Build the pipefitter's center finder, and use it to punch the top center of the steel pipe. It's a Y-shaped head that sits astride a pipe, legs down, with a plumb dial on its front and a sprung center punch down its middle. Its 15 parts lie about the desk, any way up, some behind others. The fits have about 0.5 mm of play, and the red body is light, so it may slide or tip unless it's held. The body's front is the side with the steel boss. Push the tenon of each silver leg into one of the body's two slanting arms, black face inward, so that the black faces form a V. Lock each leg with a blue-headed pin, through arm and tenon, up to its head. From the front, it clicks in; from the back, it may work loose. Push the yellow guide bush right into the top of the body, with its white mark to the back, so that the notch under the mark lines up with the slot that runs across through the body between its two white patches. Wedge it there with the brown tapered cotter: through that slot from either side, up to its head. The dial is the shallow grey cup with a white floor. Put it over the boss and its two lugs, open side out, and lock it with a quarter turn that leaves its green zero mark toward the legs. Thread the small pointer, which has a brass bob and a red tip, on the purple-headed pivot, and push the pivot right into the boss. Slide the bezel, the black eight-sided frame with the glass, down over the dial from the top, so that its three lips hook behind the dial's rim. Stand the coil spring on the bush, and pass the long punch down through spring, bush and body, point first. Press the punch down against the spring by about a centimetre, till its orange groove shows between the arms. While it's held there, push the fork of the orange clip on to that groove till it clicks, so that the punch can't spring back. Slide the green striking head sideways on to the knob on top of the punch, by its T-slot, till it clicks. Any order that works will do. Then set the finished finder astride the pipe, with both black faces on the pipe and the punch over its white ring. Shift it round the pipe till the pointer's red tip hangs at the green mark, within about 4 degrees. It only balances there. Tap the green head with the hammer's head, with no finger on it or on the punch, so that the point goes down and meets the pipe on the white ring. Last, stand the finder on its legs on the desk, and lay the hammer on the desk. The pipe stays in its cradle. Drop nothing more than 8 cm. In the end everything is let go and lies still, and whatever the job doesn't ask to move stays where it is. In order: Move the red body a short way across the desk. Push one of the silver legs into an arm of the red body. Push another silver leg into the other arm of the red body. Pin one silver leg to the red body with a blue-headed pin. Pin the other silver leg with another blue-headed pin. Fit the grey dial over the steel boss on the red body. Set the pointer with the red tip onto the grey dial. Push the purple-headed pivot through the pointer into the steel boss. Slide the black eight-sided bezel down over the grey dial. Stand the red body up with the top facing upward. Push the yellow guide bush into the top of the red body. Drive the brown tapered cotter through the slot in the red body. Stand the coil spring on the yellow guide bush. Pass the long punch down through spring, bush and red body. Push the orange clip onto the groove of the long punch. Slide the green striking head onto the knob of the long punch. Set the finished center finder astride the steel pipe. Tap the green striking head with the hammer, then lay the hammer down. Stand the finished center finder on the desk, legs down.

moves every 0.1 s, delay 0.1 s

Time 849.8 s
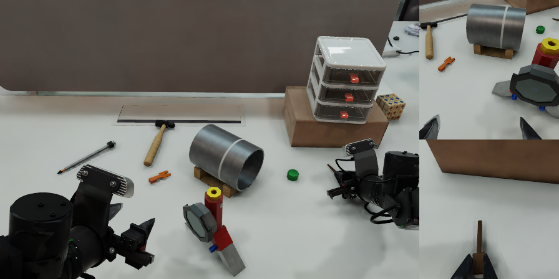C539 R579650400474547584596500530010 L471609337539543581590499457063

R501500500500500500491
R500500499500500500491
R500500500
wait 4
R500496500 L504500503499506501485
R500492500 L508500507499513502485
R491484494498498504491 L517500510498526504492
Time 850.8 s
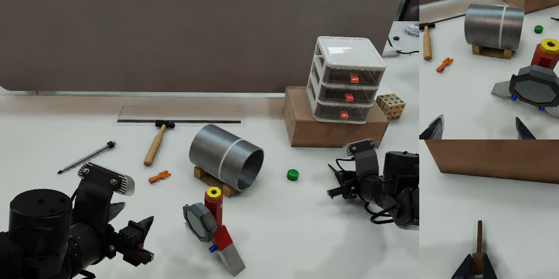C539 R579650400474547584596500529009 L472609339542544579588499453053

R483476489497497508491 L524500511498535505500
R472475478494496516491 L527500510499542505500
R464480468491495521491 L526501509499544505500
R457483460487494526491 L525500508500544503500
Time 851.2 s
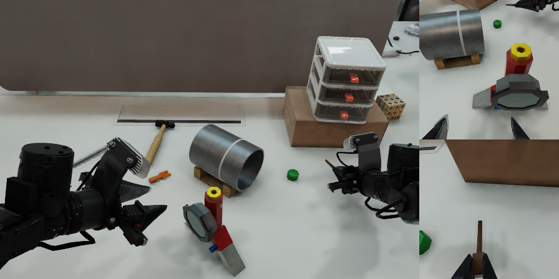C539 R573641394466547581594514531009 L479609345569548554561501421049

R454483456486494529491 L523500506499543502500
R452483454485494531491 L520500504499540501500
R452483454485494532491 L518499501498537500500
R452481454485494532491 L513500496498528499500
